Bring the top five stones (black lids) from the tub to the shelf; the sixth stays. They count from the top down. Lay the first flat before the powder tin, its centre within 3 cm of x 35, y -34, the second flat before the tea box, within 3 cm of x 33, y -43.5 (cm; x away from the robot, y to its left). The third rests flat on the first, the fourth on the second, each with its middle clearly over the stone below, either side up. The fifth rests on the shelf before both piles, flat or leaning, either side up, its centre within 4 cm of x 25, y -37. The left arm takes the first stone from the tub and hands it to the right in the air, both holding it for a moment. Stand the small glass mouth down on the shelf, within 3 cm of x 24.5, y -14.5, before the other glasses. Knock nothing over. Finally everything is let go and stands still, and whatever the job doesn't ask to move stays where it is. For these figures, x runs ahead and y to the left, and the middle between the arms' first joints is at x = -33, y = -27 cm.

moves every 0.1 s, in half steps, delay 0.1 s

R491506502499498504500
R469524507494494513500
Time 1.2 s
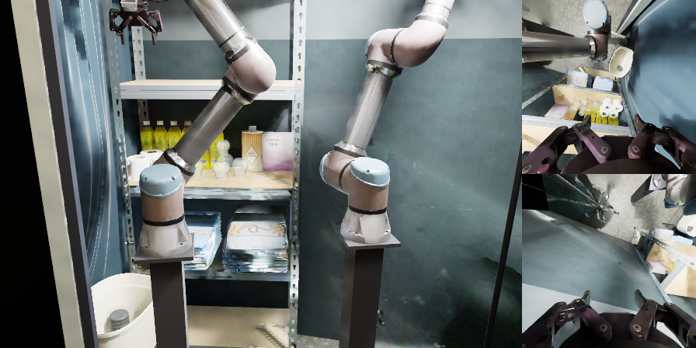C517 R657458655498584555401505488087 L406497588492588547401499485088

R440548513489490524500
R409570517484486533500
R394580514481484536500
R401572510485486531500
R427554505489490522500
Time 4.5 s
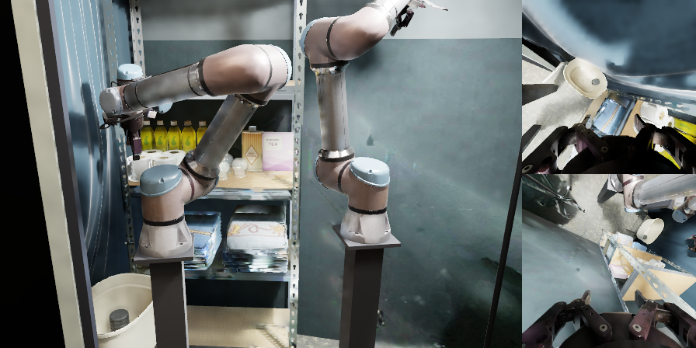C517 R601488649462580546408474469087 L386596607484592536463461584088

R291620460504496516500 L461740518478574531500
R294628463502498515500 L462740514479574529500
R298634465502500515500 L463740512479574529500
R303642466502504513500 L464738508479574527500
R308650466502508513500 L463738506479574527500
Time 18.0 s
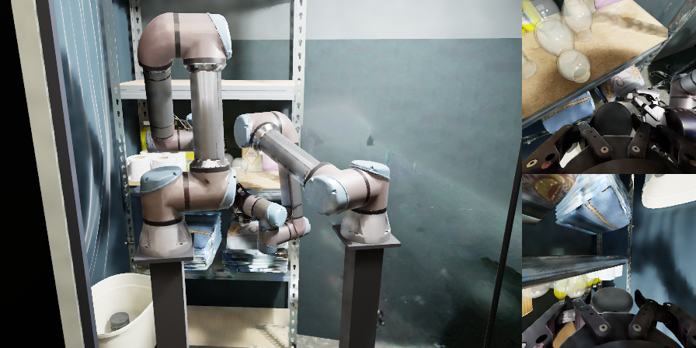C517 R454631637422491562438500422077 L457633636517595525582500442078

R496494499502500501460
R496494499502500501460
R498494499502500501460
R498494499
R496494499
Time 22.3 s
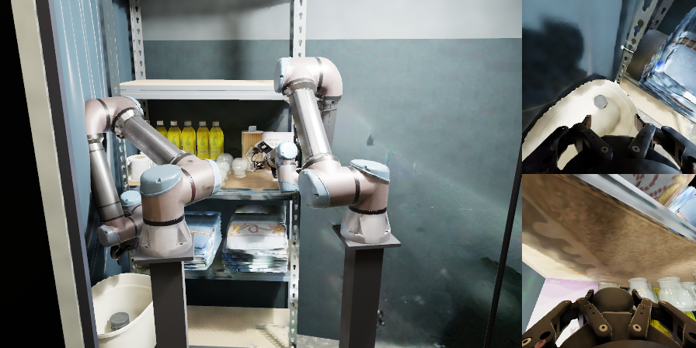C517 R501626698470546584406500467077 L366710620483596524582500557087

R493532558 L416696494498486499500
R495524536 L429694506498488499500
R499516518 L443688516500492500500
R500512508 L453686524
R501510502 L460678528
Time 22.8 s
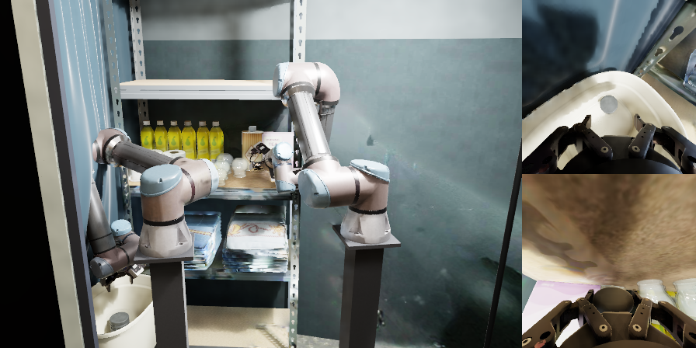C517 R500629705471546584405500468077 L355738621482596523579500562087

R501506498 L466670531
R501506498 L473642527
R501504496 L480616523
R501504496 L489578516
R501504496 L493550508
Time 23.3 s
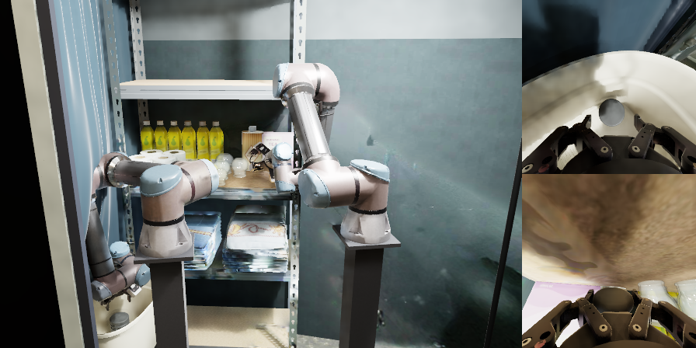C517 R500629706471546584405500468077 L350760625482596523578500562087

R501504496 L499528504
R501502496 L499514502
R501502496 L500508500
R501502496 L502504501
R501502496 L502504499
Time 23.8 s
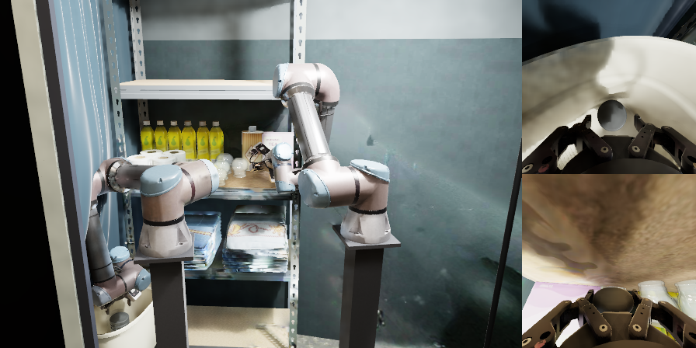C517 R500630706471547584405500468077 L349763626482596523578500562087

R501502496 L502504499
R501502496 L502504499
hold
hold
hold
hold
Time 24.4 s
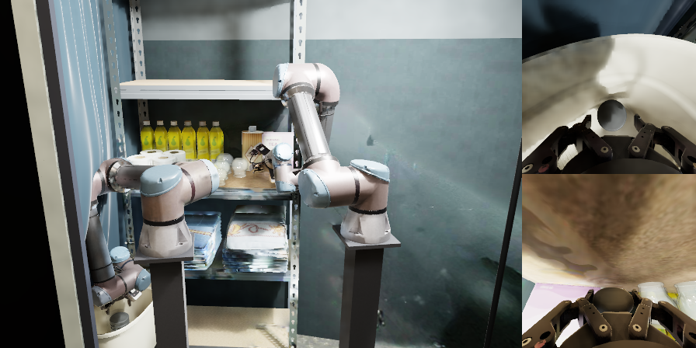C517 R500630705472547584405500468077 L350764626482596523578500562087

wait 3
R499504502 L500516500
R499508502 L500534500
R499514502 L498556501
R501522502 L498574501
R501522502 L497574503
R502522501 L497570503
R502518501 L499550502
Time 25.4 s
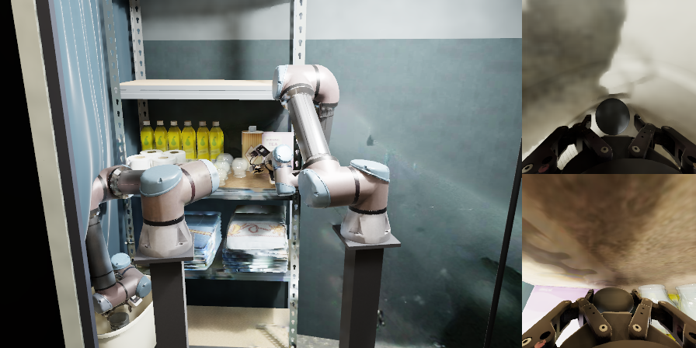C517 R500632705472547584405500468077 L349773626482596523578500562087

R500514500 L499534502
R500514500498502499514 L499520502498500499460
R499512502498502499510 L499510502498500499460
R500510500498502499510 L500504500498500499460
R500508500498500499510
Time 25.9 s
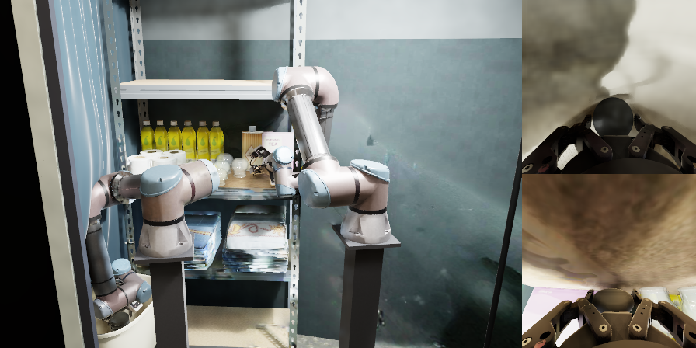C517 R500633706472546584405500468077 L349777626482596522578500562078

R505496485498500499510 L501484498500500500460
R509482469 L501468498500500500460
R516462438 L504434495500500500460
R523442415498498499500 L501402496
R517434372490496497500 L508362486
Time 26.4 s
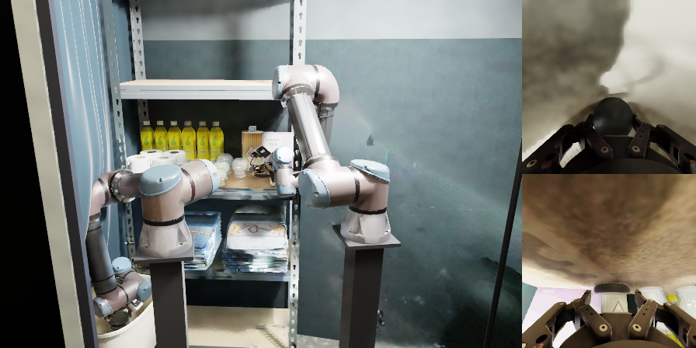C517 R501631701472547584405500468087 L350773626482596522578500562078

R511428338483492495500 L516330475
R500430306476488491500 L523304465
R490432282470484489500 L529288459
R486440283469482486500 L532296457
R485446291469482486500 L531308459
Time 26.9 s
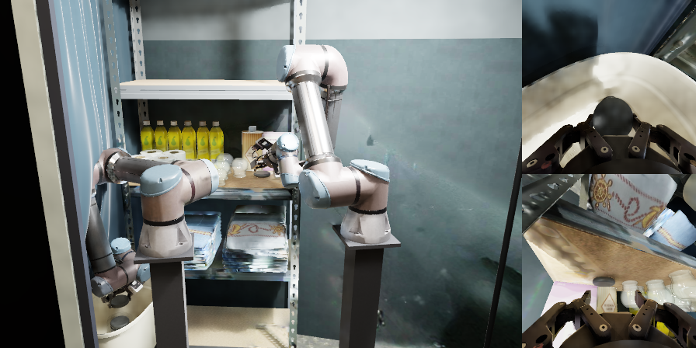C517 R502619675470556577407500464087 L354746621482596522578500562078

R487458327474486488500 L525344466
R491468364479488492500 L518376474
R494480408487492494500 L511418483
R496488444493496496500 L505448491
R499494468 L501470496
